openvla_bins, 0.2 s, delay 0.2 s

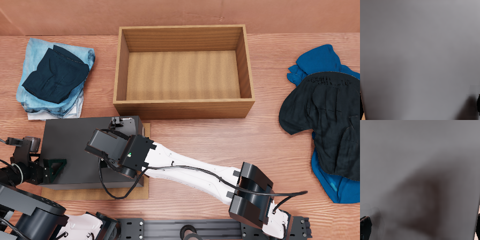R -168 90 776, -29 1 96, 95 -10 29, 91. L -389 119 785, 42 -22 88, 91 11 -41, 91. Camera 902, -1 -37 -93

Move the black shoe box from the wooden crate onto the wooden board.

136 124 128 130 133 129 255 120 127 124 129 124 129 255
